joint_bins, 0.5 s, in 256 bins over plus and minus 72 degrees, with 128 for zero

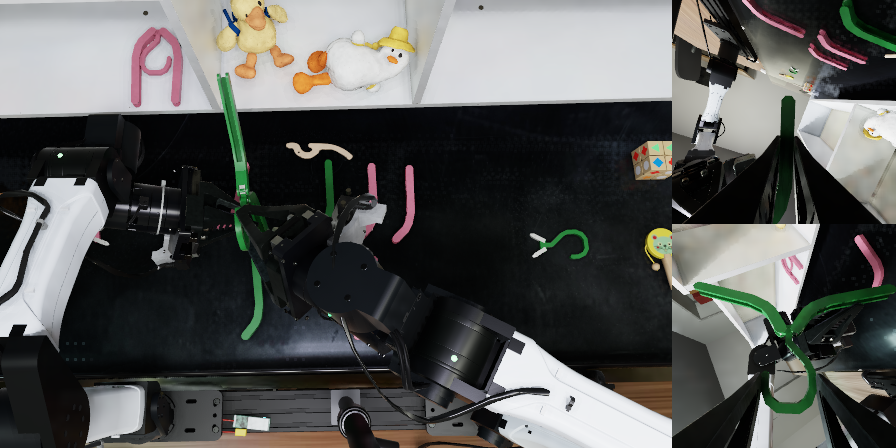R joints 62 64 58 -17 8 113, 205 69 313, 56 73 -40, -50 -9 -86, 46. L joints 0 90 61 -68 69 -102, 248 91 192, -5 -93 -36, 95 7 -31, 11. Camera 67 -9 891, 24 -2 -97, -2 -100 1

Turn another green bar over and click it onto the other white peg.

128 128 128 128 127 128 2 128 128 128 128 127 128 0
